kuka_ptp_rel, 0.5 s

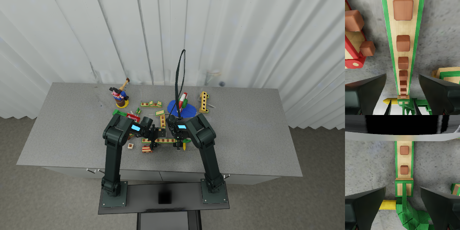R joints 29 122 64 -30 3 123, 295 -85 35, -2 -2 -100, 100 -5 -2, 60. L joints -24 126 57 -5 28 67, 303 35 22, -2 -51 -86, 100 -6 1, 57. Camera -93 -45 1137, 46 -1 -89, -3 -100 -1

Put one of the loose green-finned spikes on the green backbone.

R: PTP_REL {A1 0.15, A2 0.65, A3 -0.07, A4 0.71, A5 0.28, A6 0.10}
R: GRIP(19.8)
L: PTP_REL {A1 -0.44, A2 0.56, A3 0.34, A4 0.23, A5 -0.38, A6 -0.25}
L: GRIP(17.6)
